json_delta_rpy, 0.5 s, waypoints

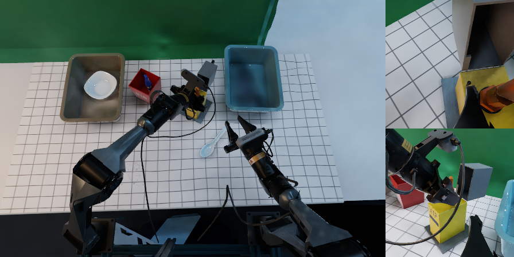R 329 -182 190, 90 41 -13, 42 -91 0, 39. L 465 -66 124, 54 -42 -73, -62 -79 -1, 41. Camera 73 -32 878, 33 -2 -94, -3 -100 1

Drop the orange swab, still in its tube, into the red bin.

{"right": {"position": {"x": 0.2, "y": -0.2, "z": -0.1}, "rotation": {"roll": 0.0, "pitch": 0.0, "yaw": -0.1}, "grip": 0.40}, "left": {"position": {"x": 3.6, "y": -3.9, "z": 5.0}, "rotation": {"roll": -0.9, "pitch": -0.8, "yaw": 0.0}}}
